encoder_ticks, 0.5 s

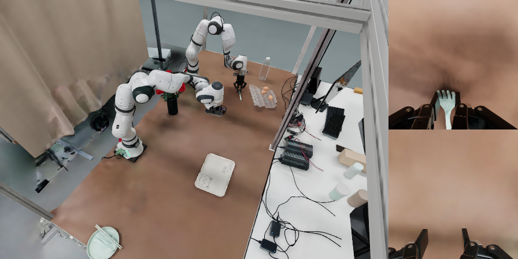R joints 26 18 12 -104 12 128 112, 501 -84 251, -4 25 -97, -99 -15 0, 52. L joints 11 24 -5 -135 -49 158 -65, 512 559 14, 15 -30 -94, 88 47 -1, 25. Camera 842 -1157 1378, -29 58 -76, 90 44 0
2346,2248,2184,863,2182,3505,3320,52,2173,2323,1986,513,1488,3850,1306,25

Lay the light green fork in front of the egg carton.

2346,2248,2184,863,2182,3505,3320,53,2173,2324,1986,514,1488,3850,1306,36
